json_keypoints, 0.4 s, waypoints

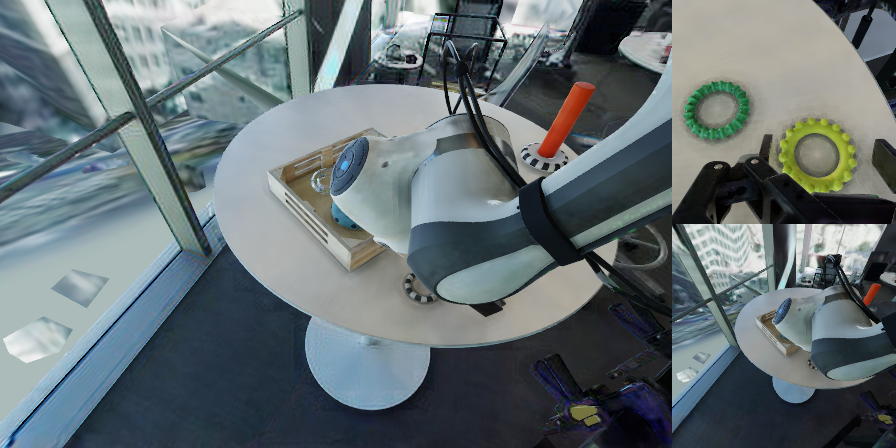R 426 159 31, -29 -65 -71, -91 40 0, 80. Camera 290 524 479, 60 -34 -73, -48 -88 1
{"arm": {"points": [460.7, 237.1, 115.8, 472.1, 139.2, 31.0, 380.8, 179.6, 30.9]}}

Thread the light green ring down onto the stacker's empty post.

{"arm": {"points": [464.3, 230.8, 91.2, 474.8, 132.4, 6.7, 383.5, 173.9, 6.6]}}
